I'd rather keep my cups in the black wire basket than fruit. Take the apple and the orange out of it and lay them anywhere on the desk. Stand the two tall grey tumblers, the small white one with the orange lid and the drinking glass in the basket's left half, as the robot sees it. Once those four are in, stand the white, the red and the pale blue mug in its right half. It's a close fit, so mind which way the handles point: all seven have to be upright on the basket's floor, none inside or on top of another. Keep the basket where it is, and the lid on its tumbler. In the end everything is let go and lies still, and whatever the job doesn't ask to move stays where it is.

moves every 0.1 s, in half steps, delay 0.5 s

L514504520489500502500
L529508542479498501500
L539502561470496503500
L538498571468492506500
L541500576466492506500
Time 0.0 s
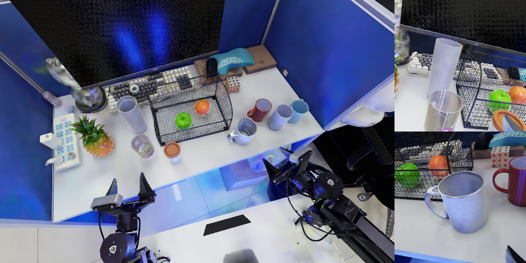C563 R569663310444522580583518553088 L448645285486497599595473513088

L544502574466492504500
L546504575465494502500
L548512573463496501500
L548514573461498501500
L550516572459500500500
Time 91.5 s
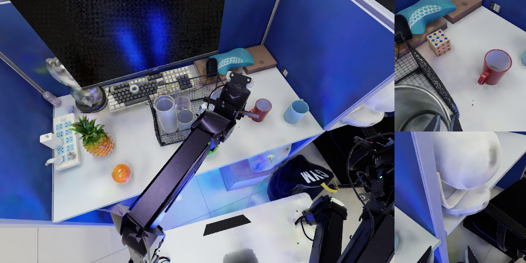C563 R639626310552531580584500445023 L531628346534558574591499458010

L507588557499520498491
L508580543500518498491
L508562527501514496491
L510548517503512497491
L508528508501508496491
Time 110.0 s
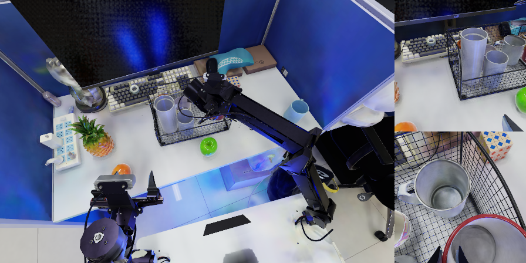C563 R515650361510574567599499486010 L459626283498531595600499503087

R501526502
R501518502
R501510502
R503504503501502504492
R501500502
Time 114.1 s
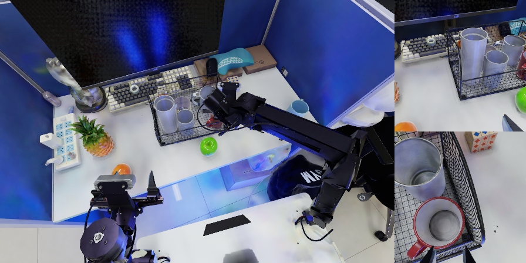C563 R530651351504575567600498496020 L459626283498531595600499503087

R597518515504464501500
R597516515503464503500
R597516515503462503500
R598516514504462501500
R598518512504460501500
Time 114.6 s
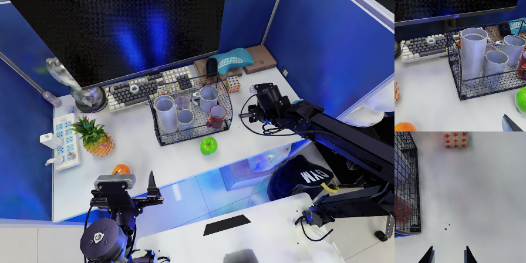C563 R558653351491576565599498517023 L459626283498531595600499503087

R598516512504460501500
R588518509501462502500
R581518507501464502500
R560512506503470503500
R544510505503474505500
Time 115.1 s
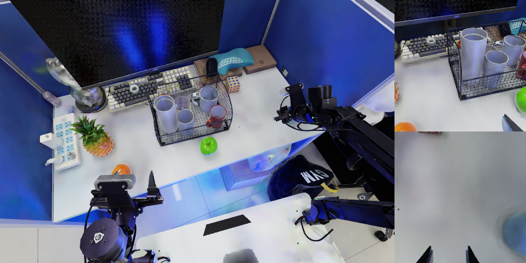C563 R586658354477576561593498536024 L459626283498531595600499503087

R514502503503482505500
R495498503503488505500
R487494503503492505500
R487494503502494507500
R489496502502494507500
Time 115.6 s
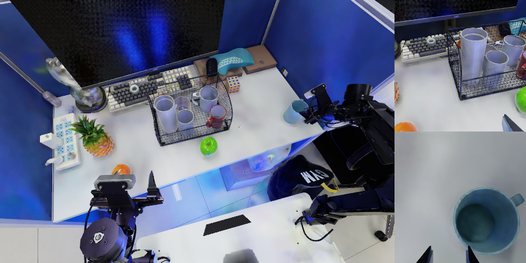C563 R609663356467577555585498553024 L459626283498531595600499503087

R489496503502494507500
R491496502503496505500
R496498501
hold
hold
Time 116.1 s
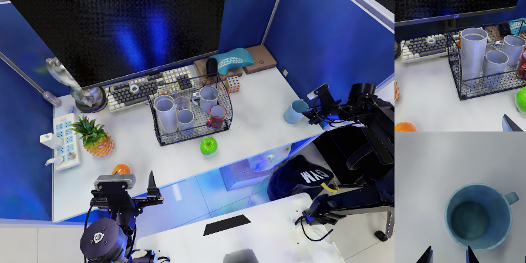C563 R611663356465576554582498557024 L459626283498531595600499503087

hold
hold
hold
hold
hold
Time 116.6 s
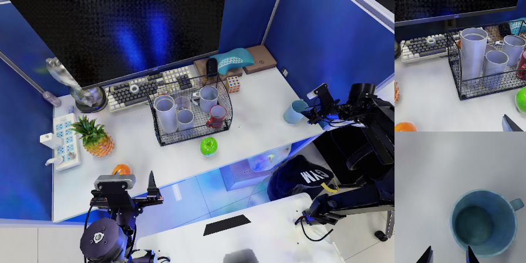C563 R610662356462575554581499559024 L459626283498531595600499503087

R491516512
R484530523
R486530523
R493528521
R495524519
R494524515
R497520514
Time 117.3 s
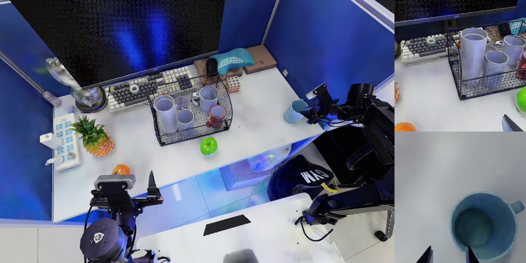C563 R609663357461574554581499559024 L459626283498531595600499503087

R499516512
R500516510
R500516508
R500518510
R502516509
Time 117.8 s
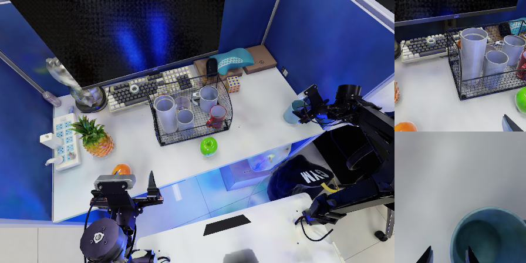C563 R605669362460574554580499560024 L459626283498531595600499503087

R503510505
R505506503
R504504501
R504504501
R506504501
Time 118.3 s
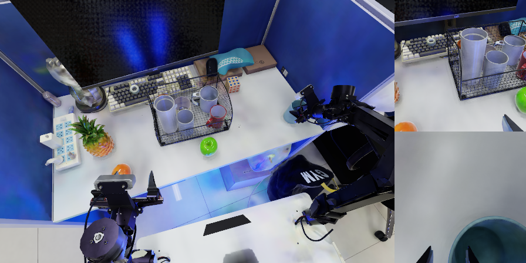C563 R604672363460574554580499560024 L459626283498531595600499503087

R506504501
R504504501
hold
hold
hold
R500500500500500500476
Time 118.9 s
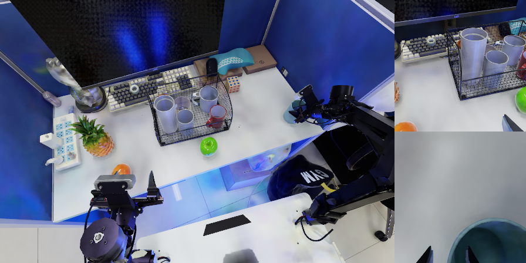C563 R604673364461574554580499560024 L459626283498531595600499503087

R500500500500500500476
R500500500500500500489
R500500500500500500494
R500500500500500500494
R500500500500500500494
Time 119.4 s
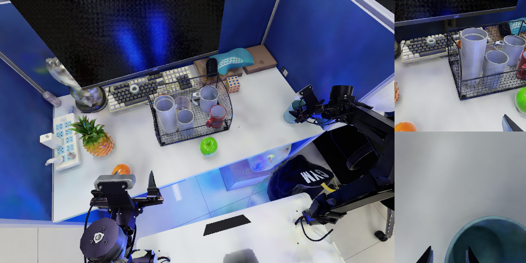C563 R604673364462575554581499559018 L459626283498531595600499503087

R500490500
R500480500
R500464500
R500450500
R500462500
R499482498
R499494498
R500492498
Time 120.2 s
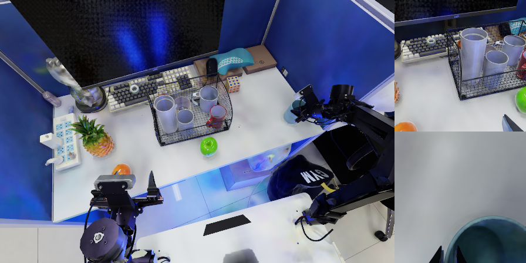C563 R604672364462575553581499559007 L459626283498531595600499503087

R500492500
R500492500
R500492500
R498494501
hold
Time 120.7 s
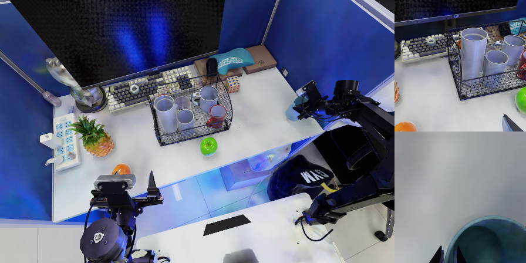C563 R604667364462575554581499559007 L459626283498531595600499503087

hold
hold
hold
R476478496500494500494
R452456492500488500494
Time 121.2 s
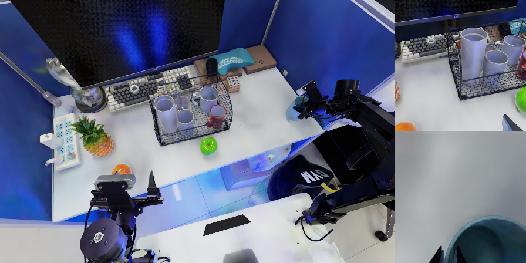C563 R604667364462575554581499559007 L459626283498531595600499503087

R423438487500482500494
R412434483498480501494
R404436479498478501494
R404438479496478499494
R402440478496478499494
R404440479496480499494
R406442479496480499494
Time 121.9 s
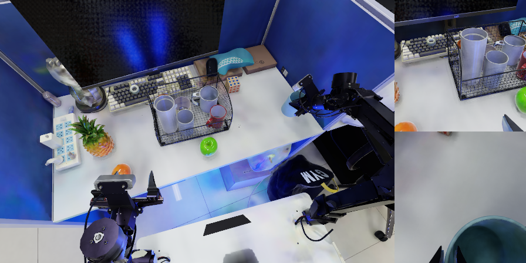C563 R594657363457574551575498566007 L459626283498531595600499503087

R408444482497480497494
R408444482497480497494
R408446482495480497494
R404452481495480497494
R399458482495478497494
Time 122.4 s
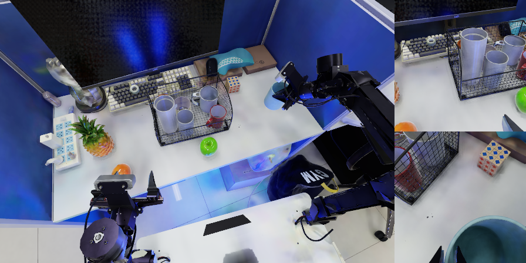C563 R570640359446573542560498580007 L459626283498531595600499503087

R394474480497478497494
R391486482497478497494
R390510486497478497494
R391530492497476497494
R401560501497476497494
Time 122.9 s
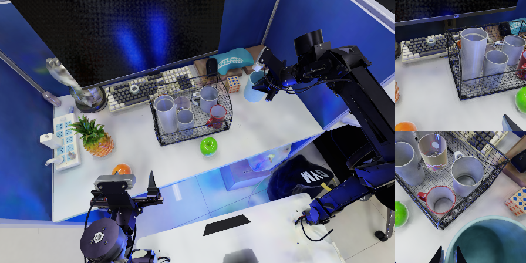C563 R545623355439573531544498590007 L459626283498531595600499503087

R408578506499476498494
R427580511500478498494
R441574512504480501494
R463558509503486503494
R471548507503488503494
